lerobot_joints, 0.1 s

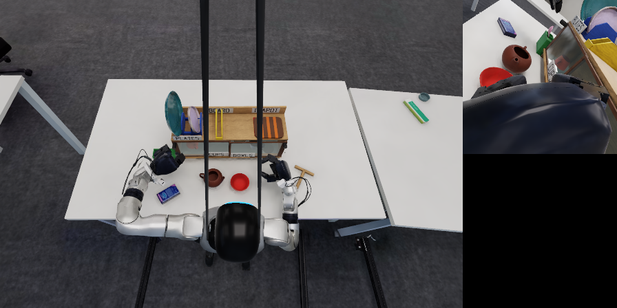R joints 13 -27 -5 -21 -2 -3 18, 275 -110 146, 13 96 -25, 80 4 59, 32, tips -20 60 119, -20 106 119, -53 46 56. L joints 5 102 -29 -6 54 -4 60, 295 259 186, 78 8 -62, 19 -98 11, 37, tips 9 61 124, 14 113 123, 51 52 62. Camera -139 14 1049, 46 0 -89, 4 -100 2
{"right_j1.pos": 13.0, "right_j2.pos": -27.2, "right_j3.pos": -4.8, "right_j4.pos": -21.3, "right_j5.pos": -2.4, "right_j6.pos": -2.6, "right_j7.pos": 17.6, "right_grip.pos": 34, "right_thumb_x.pos": -20.0, "right_thumb_y.pos": 60.2, "right_thumb_z.pos": 119.3, "right_index_x.pos": -20.4, "right_index_y.pos": 105.7, "right_index_z.pos": 119.0, "right_middle_x.pos": -52.7, "right_middle_y.pos": 46.4, "right_middle_z.pos": 55.8, "left_j1.pos": 4.7, "left_j2.pos": 102.0, "left_j3.pos": -29.3, "left_j4.pos": -6.3, "left_j5.pos": 53.5, "left_j6.pos": -4.4, "left_j7.pos": 60.2, "left_grip.pos": 39, "left_thumb_x.pos": 9.2, "left_thumb_y.pos": 61.0, "left_thumb_z.pos": 124.4, "left_index_x.pos": 14.2, "left_index_y.pos": 112.7, "left_index_z.pos": 122.7, "left_middle_x.pos": 50.8, "left_middle_y.pos": 52.1, "left_middle_z.pos": 61.8}

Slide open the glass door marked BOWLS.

{"right_j1.pos": 9.0, "right_j2.pos": -33.9, "right_j3.pos": -5.5, "right_j4.pos": -23.0, "right_j5.pos": -18.6, "right_j6.pos": -6.2, "right_j7.pos": 12.8, "right_grip.pos": 45, "right_thumb_x.pos": -20.1, "right_thumb_y.pos": 59.6, "right_thumb_z.pos": 119.4, "right_index_x.pos": -20.5, "right_index_y.pos": 106.2, "right_index_z.pos": 119.1, "right_middle_x.pos": -52.7, "right_middle_y.pos": 46.4, "right_middle_z.pos": 55.8, "left_j1.pos": 1.8, "left_j2.pos": 104.7, "left_j3.pos": -28.6, "left_j4.pos": -5.2, "left_j5.pos": 32.6, "left_j6.pos": -24.1, "left_j7.pos": 47.9, "left_grip.pos": 46, "left_thumb_x.pos": 9.0, "left_thumb_y.pos": 61.7, "left_thumb_z.pos": 124.3, "left_index_x.pos": 14.0, "left_index_y.pos": 112.1, "left_index_z.pos": 122.6, "left_middle_x.pos": 50.8, "left_middle_y.pos": 52.1, "left_middle_z.pos": 61.8}
